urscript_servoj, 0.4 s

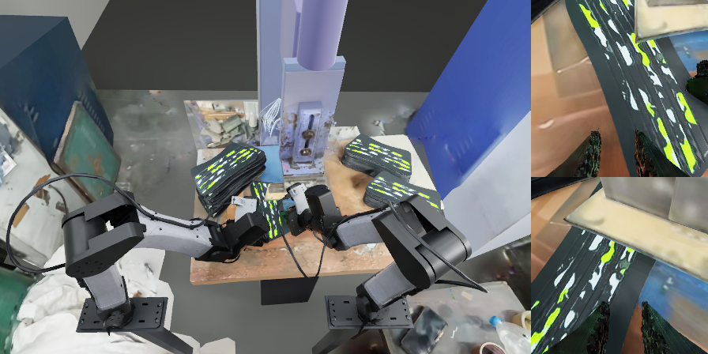R joints 30 87 20 25 -11 4, 274 -114 16, 54 53 -66, 58 -80 -18, 25. L joints -66 102 46 4 -30 -48, 236 -20 26, 66 -29 -69, -21 -96 20, 26. Camera -176 -43 853, 57 -1 -82, -1 -100 0
servoj([0.5300, 1.5119, 0.3489, 0.4340, -0.1999, 0.0712]) # right
rq_move(188) # right
servoj([-1.1605, 1.7850, 0.8046, 0.0714, -0.5282, -0.8456]) # left
rq_move(186) # left

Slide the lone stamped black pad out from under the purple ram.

servoj([0.5324, 1.5170, 0.3451, 0.4108, -0.2087, 0.0708]) # right
rq_move(190) # right
servoj([-1.1558, 1.8478, 0.7886, 0.1211, -0.5287, -0.8381]) # left
rq_move(188) # left
